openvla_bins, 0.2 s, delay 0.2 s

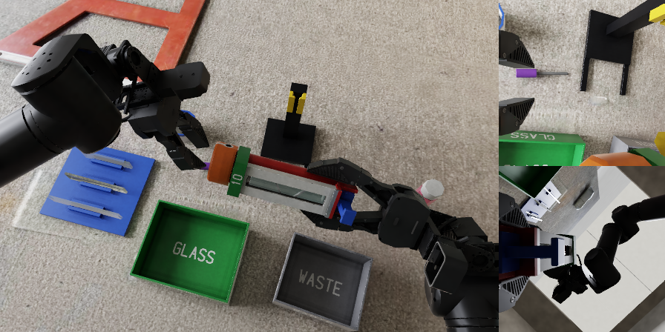R 91 31 594, -94 -31 12, 25 -90 -36, 52. L -97 -23 738, 38 45 81, -9 89 -45, 39. Camera 761, 0 -41 -91

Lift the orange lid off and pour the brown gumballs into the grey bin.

128 128 128 128 128 128 89 133 129 90 111 153 118 197
